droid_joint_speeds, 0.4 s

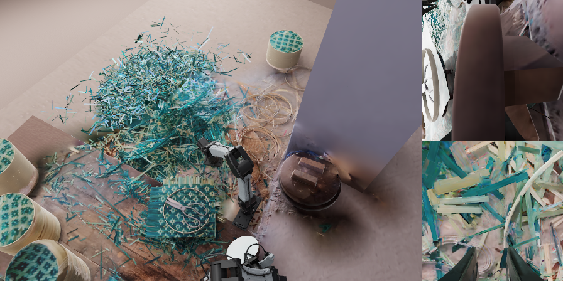R joints -22 105 63 -44 13 45, 287 -390 74, -2 -24 -97, -92 -37 11, 27. L joints -148 99 57 -72 -51 -44, -107 8 152, 63 -52 -57, -58 16 -80, 19. Camera -146 426 1751, 27 -47 -84, -87 -49 0

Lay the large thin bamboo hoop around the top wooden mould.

[0.01, 0.01, 0.01, -0.01, 0.01, 0.01, 0.74, -0.01, 0.05, -0.02, -0.17, -0.09, -0.06, 1.00]
